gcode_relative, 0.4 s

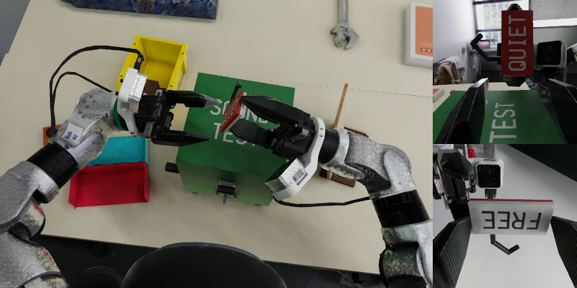R 299 -12 289, 13 94 30, -6 -30 95, 65. L 300 37 261, -8 -97 23, -100 8 -2, 50. Camera 81 -3 683, 40 4 -92, 11 -99 0

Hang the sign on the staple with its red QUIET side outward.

T1 G91 G1 X0.0 Y0.0 Z0.0 A0.0 B0.0 C0.0 S54.0
T2 G91 G1 X-1.4 Y-15.7 Z3.3 A0.1 B0.1 C-0.1 S50.4
